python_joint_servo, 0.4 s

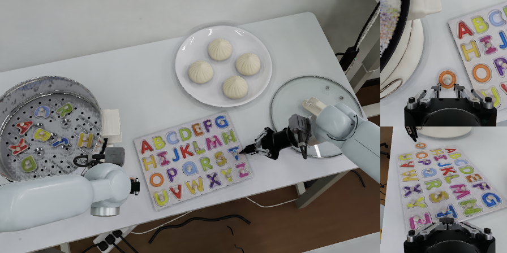R joints -30 36 -28 70 27 4 -52, 462 -220 14, 18 69 -70, 97 -24 1, 0. L joints 151 59 -75 -102 -136 10 -40, 442 123 35, 25 -7 -97, -26 -97 0, 25. Camera 118 33 1071, 40 -11 -91, -26 -96 0
right.servo_j([-0.527, 0.625, -0.481, 1.230, 0.464, 0.066, -0.911])
right.gripper.move(0.000)
left.servo_j([2.628, 1.032, -1.314, -1.774, -2.380, 0.175, -0.696])
left.gripper.move(0.025)

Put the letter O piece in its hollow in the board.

right.servo_j([-0.529, 0.625, -0.484, 1.230, 0.461, 0.060, -0.909])
left.servo_j([2.657, 1.054, -1.379, -1.745, -2.561, 0.122, -0.806])
